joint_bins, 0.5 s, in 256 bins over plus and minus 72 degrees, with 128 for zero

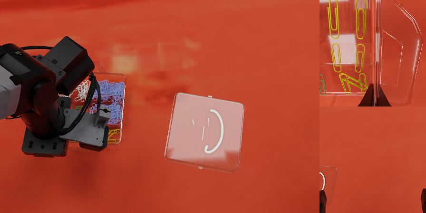R joints -13 77 98 -83 -7 -12, 277 -356 315, 47 0 -88, 0 -100 0, 98. L joints -37 94 57 -56 0 56, 203 158 52, -5 3 -100, -100 5 5, 2. Camera 3 -8 712, 38 -3 -92, -1 -100 3

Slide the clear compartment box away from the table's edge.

128 128 128 128 128 128 255 127 130 119 139 128 127 71
